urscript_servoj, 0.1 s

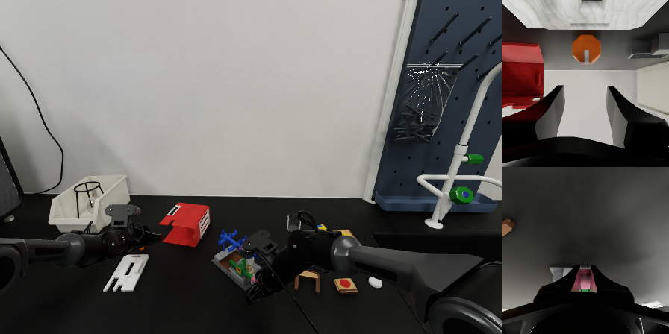R joints 29 120 -82 19 33 -31, 422 -42 39, 36 36 -86, -71 70 0, 12. L joints 0 127 -79 -19 -12 16, 587 324 62, 90 5 -43, -5 100 0, 43. Camera -1 -16 531, 92 0 -39, 0 -100 0
servoj([0.4976, 2.0869, -1.4385, 0.3339, 0.5675, -0.5360]) # right
rq_move(220) # right
servoj([0.0066, 2.2110, -1.3713, -0.3283, -0.2094, 0.2852]) # left
rq_move(128) # left

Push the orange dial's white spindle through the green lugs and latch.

servoj([0.5062, 2.1069, -1.4799, 0.3067, 0.5896, -0.5036]) # right
rq_move(255) # right
rq_move(126) # left
